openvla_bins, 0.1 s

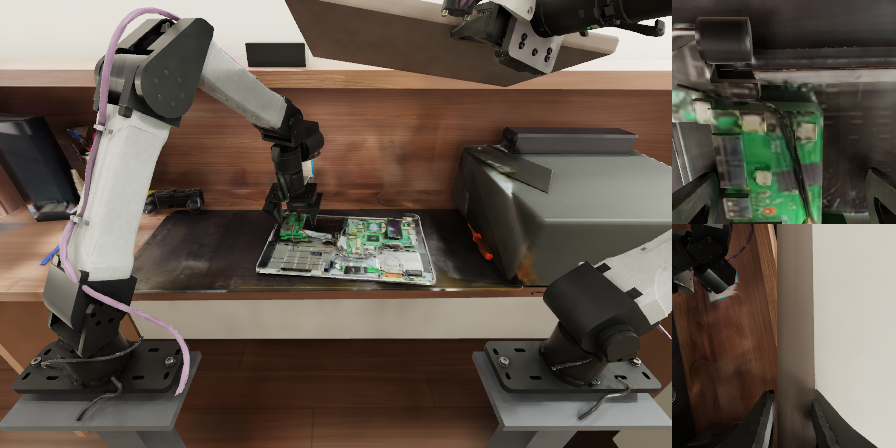R 137 -213 326, -45 -32 84, 18 -95 -27, 17. L -92 -5 735, 5 78 63, 99 2 -10, 74. Camera 417, 0 -84 -54

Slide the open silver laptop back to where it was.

128 128 128 128 128 128 0 124 121 115 126 134 120 207
